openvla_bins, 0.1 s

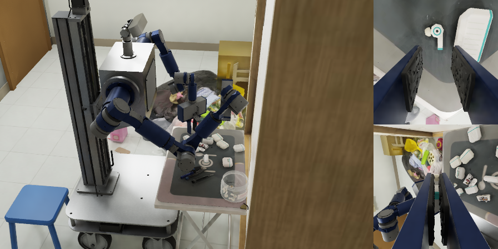R 169 -78 1767, 8 14 99, -7 99 -13, 3. L 27 29 2142, 0 82 57, -79 34 -50, 28. Camera 1279, 0 -83 -56

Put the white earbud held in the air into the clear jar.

131 140 130 119 132 129 0 128 128 128 128 128 128 84
